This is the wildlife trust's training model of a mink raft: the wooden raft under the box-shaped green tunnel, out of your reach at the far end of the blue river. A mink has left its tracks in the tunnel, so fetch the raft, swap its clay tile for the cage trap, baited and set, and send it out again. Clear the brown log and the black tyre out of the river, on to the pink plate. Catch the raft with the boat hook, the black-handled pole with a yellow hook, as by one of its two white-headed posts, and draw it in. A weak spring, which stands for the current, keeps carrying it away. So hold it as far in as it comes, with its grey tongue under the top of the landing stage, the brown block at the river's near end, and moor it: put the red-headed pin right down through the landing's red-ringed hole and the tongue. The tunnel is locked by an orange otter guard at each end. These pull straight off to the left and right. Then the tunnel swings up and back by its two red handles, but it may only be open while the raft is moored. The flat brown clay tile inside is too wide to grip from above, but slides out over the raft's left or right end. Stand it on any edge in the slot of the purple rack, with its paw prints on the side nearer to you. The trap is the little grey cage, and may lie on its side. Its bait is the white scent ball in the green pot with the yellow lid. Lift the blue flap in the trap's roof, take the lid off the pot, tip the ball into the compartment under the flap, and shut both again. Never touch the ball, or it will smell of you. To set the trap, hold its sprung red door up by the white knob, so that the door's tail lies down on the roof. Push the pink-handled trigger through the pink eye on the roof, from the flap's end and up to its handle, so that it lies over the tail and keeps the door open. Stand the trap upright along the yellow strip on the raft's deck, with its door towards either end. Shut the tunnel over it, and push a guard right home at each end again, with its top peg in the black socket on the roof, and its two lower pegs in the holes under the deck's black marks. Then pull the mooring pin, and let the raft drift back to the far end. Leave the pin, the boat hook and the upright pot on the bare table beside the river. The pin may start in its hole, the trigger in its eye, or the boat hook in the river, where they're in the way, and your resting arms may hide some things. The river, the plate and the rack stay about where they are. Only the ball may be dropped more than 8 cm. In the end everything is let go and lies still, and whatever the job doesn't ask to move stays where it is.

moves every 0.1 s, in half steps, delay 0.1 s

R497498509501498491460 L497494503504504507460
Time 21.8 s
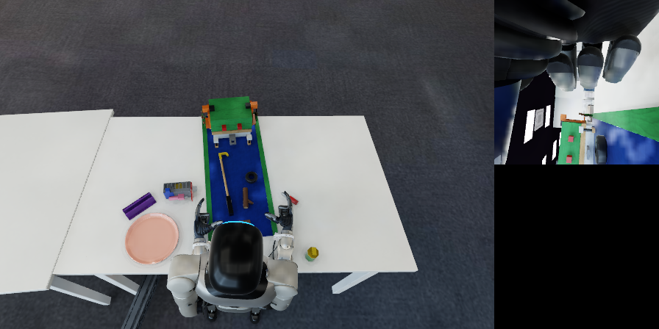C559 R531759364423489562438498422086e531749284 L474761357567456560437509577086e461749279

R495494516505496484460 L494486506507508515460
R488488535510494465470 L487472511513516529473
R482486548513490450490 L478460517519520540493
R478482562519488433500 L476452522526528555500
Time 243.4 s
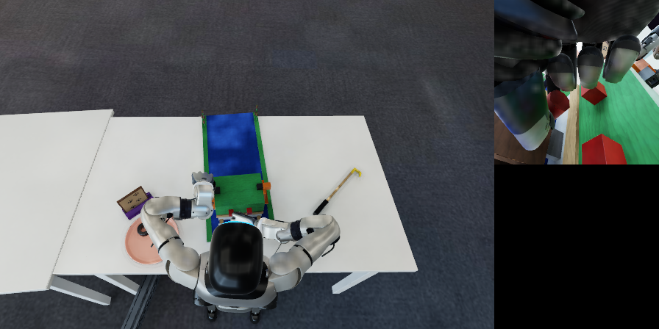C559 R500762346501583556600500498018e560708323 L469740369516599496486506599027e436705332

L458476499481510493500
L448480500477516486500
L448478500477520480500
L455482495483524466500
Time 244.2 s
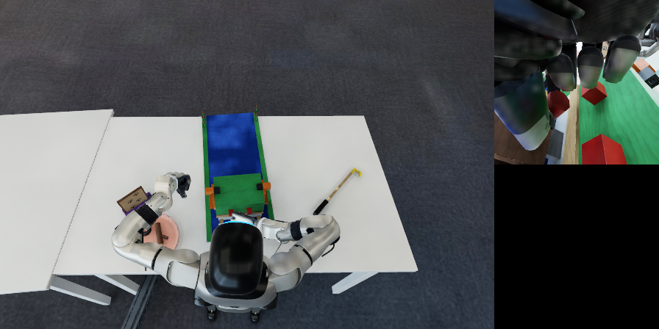C559 R500762346501583556600500498018e560708323 L450741365541587472510527596027e421706312

L477506501524516448500
L478518503532510450500
L475526508539506452500
L484512509530502468500
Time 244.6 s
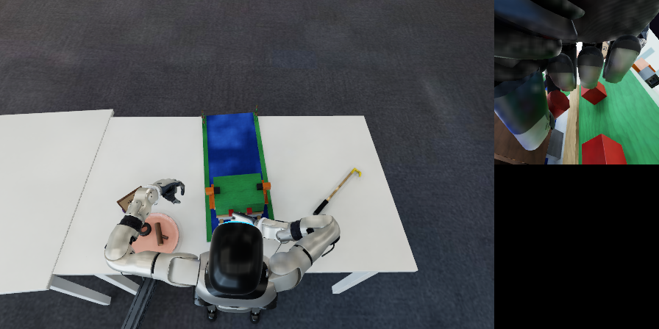C559 R500762346501583556600500498018e560708323 L444749364563575480520510598027e418708304

L495492510518502484500
L501482508508500493500
L502486506505500494500
L504488505
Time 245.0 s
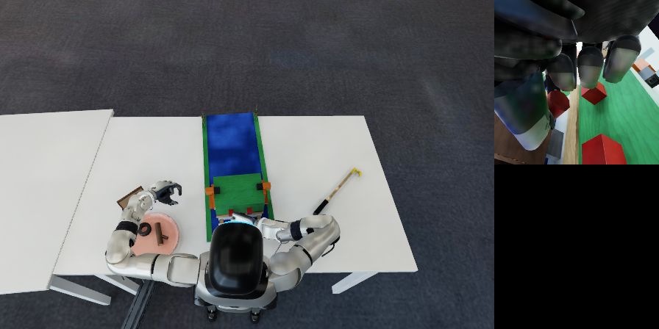C559 R500762346502583556600500498018e560708323 L443749364567573484521502598027e418711303

L503488503
L501490504
L501494502
hold
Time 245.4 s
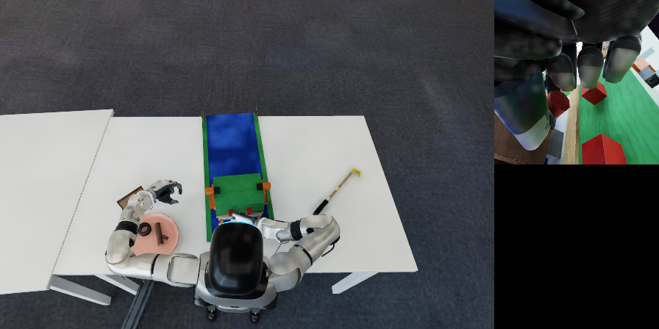C559 R500762346502583556600500498018e560708323 L443748365568571485521500598027e418711303

hold
hold
R500494500
R500488500
R500478500
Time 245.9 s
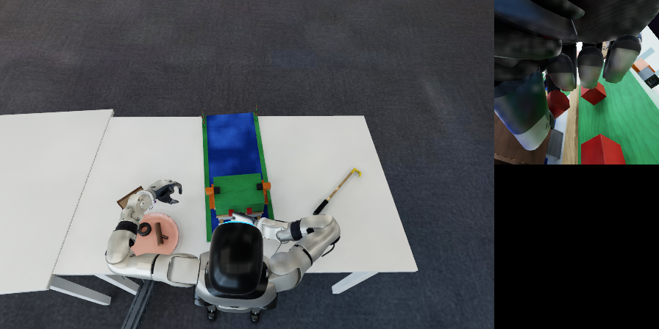C559 R500761346502583556600499498018e561707323 L443748365569571485521500598027e418711303

R498470501
R498460501
R498454501
R517448488497512509490
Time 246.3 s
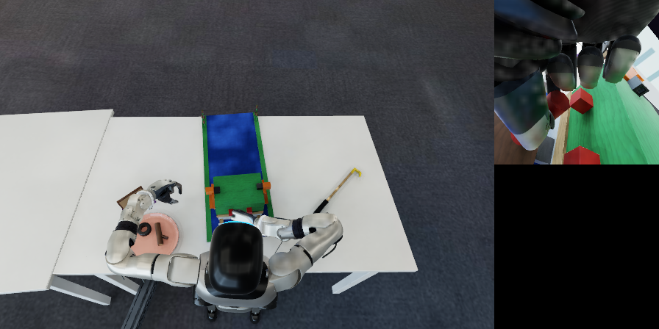C559 R500754346502582557600499498018e563703320 L443748365568571485521500598027e418711303

R536448474491524519490
R547452470489534531490
R546456473487536538490
R550472486486542542490
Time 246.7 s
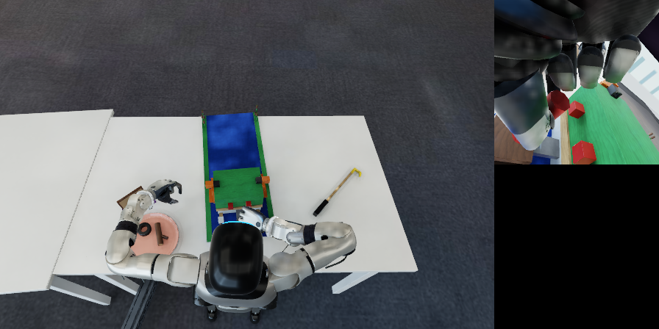C559 R509745343500585552597513478018e569698310 L443748365568571485521500598027e418711303

R554486498485548547490
R557502507482552550490
R562506516482554550490
R565510521482556548490
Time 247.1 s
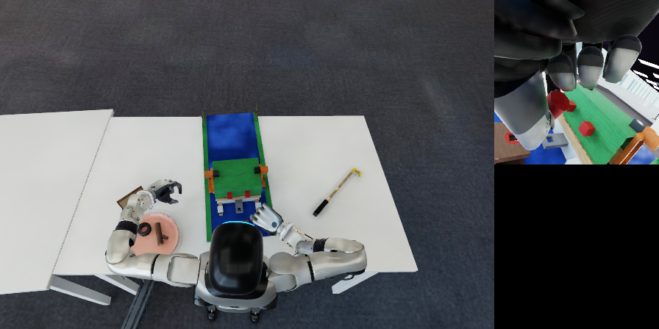C559 R518743344489588545578536449018e572697300 L443748365568571485521500598027e418711303

R570514524483558547490
R569518524483560547490
R566520523482560548490
R560526523482560548490
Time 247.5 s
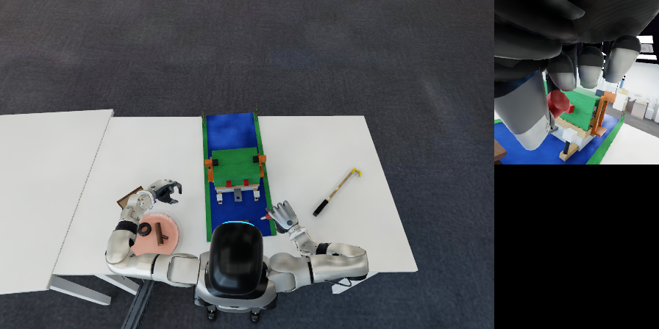C559 R529745348478588542543547423018e573698298 L443748365568571485521500598027e418711303

R553530521482560550490
R546538519482560550490
R544542520484560549490
R540546521484560549490
